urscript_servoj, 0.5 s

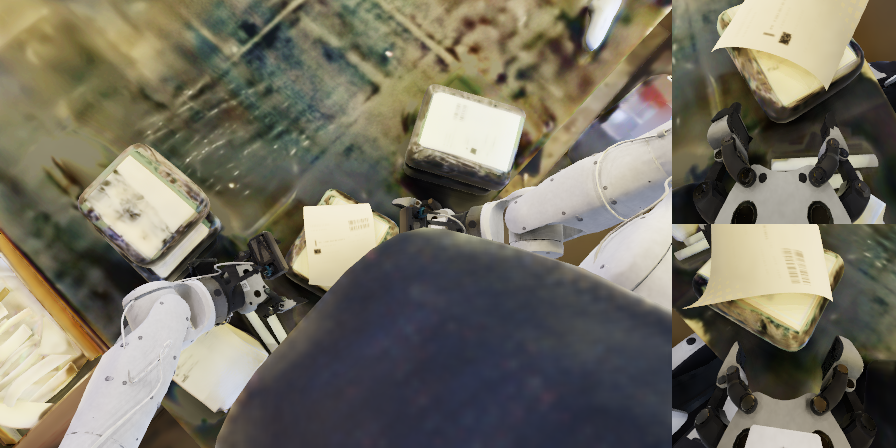R joints -82 -5 19 -119 -44 16 -17, 241 -223 30, 62 54 -57, 67 -74 3, 111. L joints 19 -69 16 -68 55 -41 14, 331 -52 29, -25 -77 -59, -95 31 0, 100. Camera 175 -6 979, 16 -17 -97, -72 -69 0
servoj([-1.4369, -0.0956, 0.3373, -2.0827, -0.7628, 0.2783, -0.2917]) # right
rq_move(21) # right
servoj([0.3401, -1.2013, 0.2778, -1.1805, 0.9612, -0.7121, 0.2389]) # left
rq_move(43) # left

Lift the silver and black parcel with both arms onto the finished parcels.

servoj([-1.4250, -0.1233, 0.3468, -2.0559, -0.7459, 0.2435, -0.2825]) # right
rq_move(18) # right
servoj([0.3193, -1.2211, 0.3324, -1.1647, 0.9388, -0.6889, 0.2661]) # left
